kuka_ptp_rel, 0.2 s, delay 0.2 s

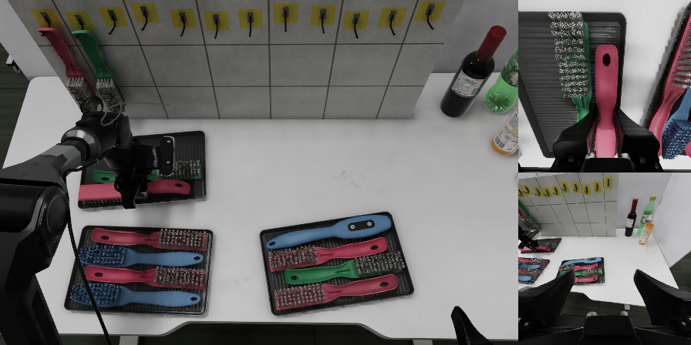R joints 7 1 -29 4 64 0, 102 -283 259, 86 16 -48, 13 -99 -10, 99. L joints -4 119 -75 0 51 80, 377 279 30, -2 0 -100, -99 -10 2, 23. Camera -6 -2 853, 46 4 -89, 3 -100 -3

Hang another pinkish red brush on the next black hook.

L: PTP_REL {A1 -0.22, A2 -5.25, A3 1.43, A4 -0.33, A5 -1.05, A6 -6.09}
L: GRIP(0.0)
